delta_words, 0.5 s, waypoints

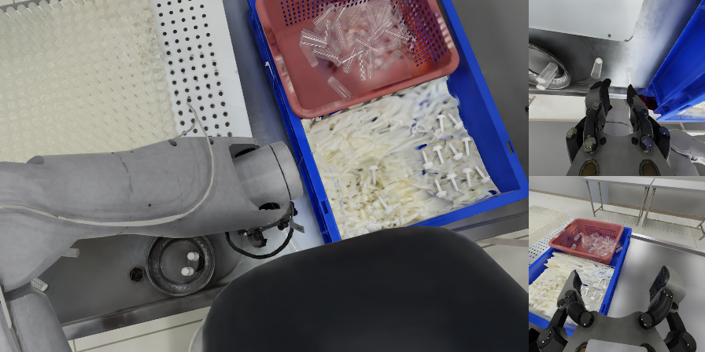R 428 685 263, -54 25 80, 83 -1 56, 121. L 9 859 65, 7 99 -16, 93 0 37, 26. Camera 936, 0 98 18, 100 0 0

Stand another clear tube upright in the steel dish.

L right 17 down 14 near 5 tipnear 3 ccw 9 tipright 1 open 1
